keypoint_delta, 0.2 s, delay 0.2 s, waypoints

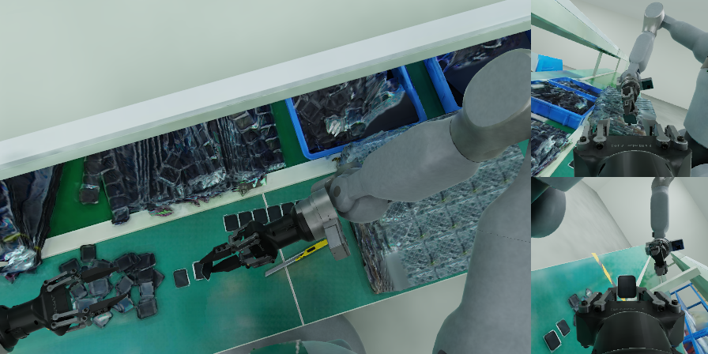R -99 920 82, -90 20 -38, -37 -82 44, 28. L -248 871 49, 92 9 38, 38 -33 -86, 51. Camera 1157, 0 97 26, 100 0 0

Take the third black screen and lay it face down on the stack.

R499510499502513510504534504 L483495494500515508487517512
